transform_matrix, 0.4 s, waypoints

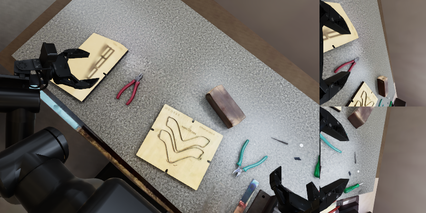R 482 -338 154, 78 21 -59, 28 -96 3, 103. L 275 433 162, 76 -32 -56, -39 -92 0, 103. Camera 204 34 930, 16 15 -98, 69 -72 0
right matrix: 0.561 0.275 0.781 0.482 0.184 -0.961 0.206 -0.338 0.807 0.028 -0.590 0.154; gripper: 0.103
left matrix: 0.517 -0.392 0.761 0.275 -0.223 -0.920 -0.322 0.433 0.827 -0.003 -0.563 0.162; gripper: 0.103

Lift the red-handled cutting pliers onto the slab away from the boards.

left matrix: 0.585 -0.321 0.745 0.278 -0.201 -0.947 -0.250 0.416 0.786 -0.003 -0.619 0.142; gripper: 0.077
